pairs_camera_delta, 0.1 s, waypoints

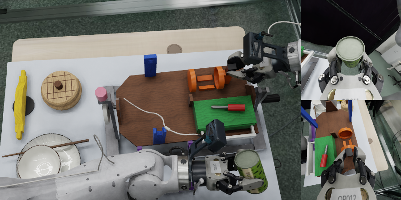R 208 -80 913, -83 11 54, 12 -92 37, 21. L 234 157 769, 99 -5 -10, -5 58 -81, 57. Camera 1014, 0 -37 -93

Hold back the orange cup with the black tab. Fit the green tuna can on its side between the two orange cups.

R: position x=+6 y=+0 z=+0 rotation rx=-0.1 ry=-0.2 rz=+0.1 grip=-21 | L: position x=-20 y=-34 z=-30 rotation rx=-8.8 ry=+2.9 rz=-4.5 grip=-41
